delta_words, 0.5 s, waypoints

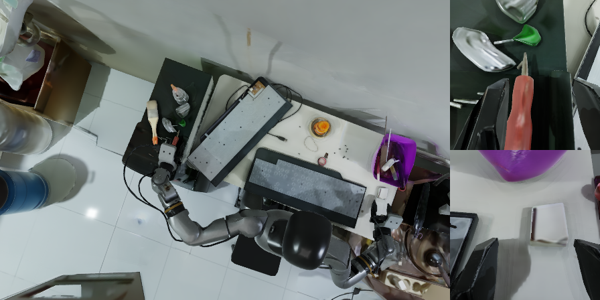R 607 1200 -79, 21 47 86, 97 0 -24, 50. L -183 1065 147, 21 52 83, 97 2 -26, 41. Camera 1243, -1 99 11, 100 1 0

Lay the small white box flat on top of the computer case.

R right 8 down 6 near 12 cw 2 open 1 L right 0 tipaway 0 open 1
